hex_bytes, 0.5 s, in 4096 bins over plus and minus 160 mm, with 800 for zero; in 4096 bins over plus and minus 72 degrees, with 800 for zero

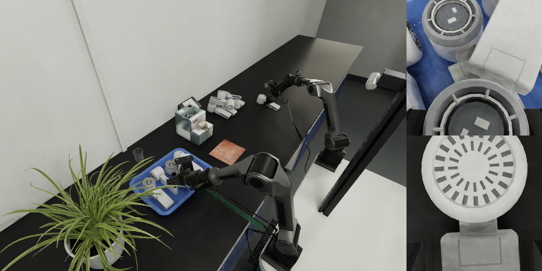R 447 804 1329, -39 87 31, 61 -1 79, 56. L -92 775 643, -34 68 66, 92 10 37, 55. Camera 842, 0 64 77, 100 0 0

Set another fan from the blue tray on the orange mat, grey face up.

8B67805698008008006B99377CF6D4800800800DBC
